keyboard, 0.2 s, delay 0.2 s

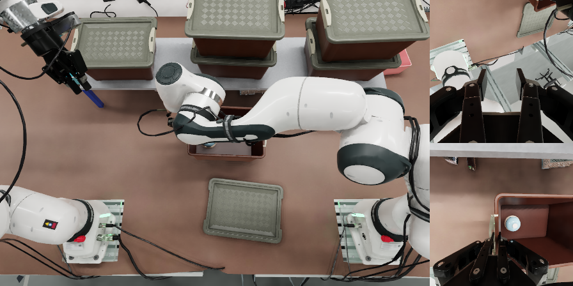R -116 885 353, 3 100 -2, 100 -3 -2, 12. L -392 626 381, 39 74 -55, 88 -47 -1, 40. Camera 1036, -2 95 32, 100 3 0

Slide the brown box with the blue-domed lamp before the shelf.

R> d1 f1 x12 L> x1
